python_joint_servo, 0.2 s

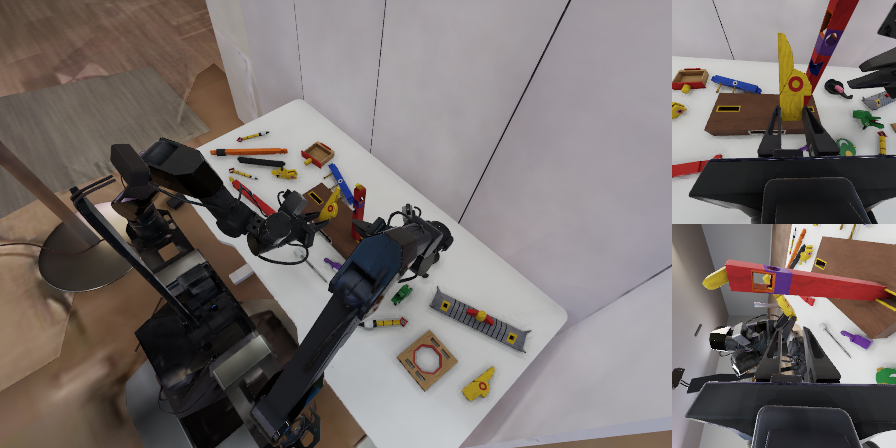R joints 5 136 -99 54 75 -11, 385 -134 186, -8 96 -27, 19 -26 -95, 29. L joints -63 131 -65 -36 56 -30, 347 -42 153, 95 -6 -31, -4 -100 8, 29. Camera 30 -471 900, 37 43 -82, 76 -65 0
right.servo_j([0.089, 2.375, -1.728, 0.944, 1.307, -0.187])
right.gripper.move(0.029)
left.servo_j([-1.097, 2.280, -1.140, -0.630, 0.970, -0.530])
left.gripper.move(0.029)

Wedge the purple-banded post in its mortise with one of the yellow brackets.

right.servo_j([0.085, 2.378, -1.738, 0.971, 1.307, -0.272])
right.gripper.move(0.028)
left.servo_j([-1.154, 2.325, -1.216, -0.642, 1.012, -0.507])
left.gripper.move(0.000)
